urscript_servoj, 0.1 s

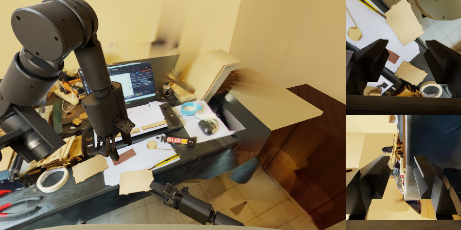R joints -111 94 74 -92 95 51 -22, 387 62 6, 42 91 0, 0 0 -100, 30. L joints -161 -101 143 -98 -71 131 19, 416 152 200, 1 0 -100, -91 41 -1, 46. Torso joints 0. Base. Camera 116 -1 598, 75 0 -66, 1 -100 1
servoj([-1.9444, 1.6401, 1.2960, -1.6112, 1.6510, 0.8944, -0.3843]) # right
rq_move(155) # right
servoj([-2.8101, -1.7569, 2.4992, -1.7097, -1.2437, 2.2822, 0.3361]) # left
rq_move(102) # left
set_torso([0.000])
set_base([0.000, 0.000, 0.0000])

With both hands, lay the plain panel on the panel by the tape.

servoj([-1.9416, 1.6400, 1.2937, -1.6081, 1.6517, 0.8925, -0.3851]) # right
rq_move(151) # right
servoj([-2.8091, -1.7513, 2.4967, -1.7170, -1.2473, 2.2852, 0.3361]) # left
rq_move(99) # left
set_base([0.000, 0.000, 0.0002])
